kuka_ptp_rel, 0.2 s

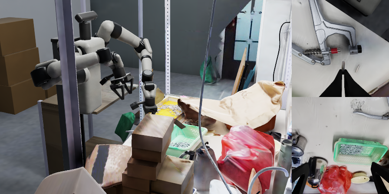R joints 49 99 98 -141 18 -51 -88, 305 -197 286, 31 -1 -95, 1 100 -1, 90. L joints -52 43 -81 -112 -37 8 -68, 339 52 56, 0 0 -100, -52 86 0, 3. Camera 913 -1593 828, -32 88 -34, 94 34 0

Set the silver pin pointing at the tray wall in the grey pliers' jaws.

R: GRIP(89.3)
L: PTP_REL {A1 0.28, A2 -0.43, A3 -0.04, A4 0.46, A5 -0.10, A6 0.02, A7 -0.01}
L: GRIP(1.2)
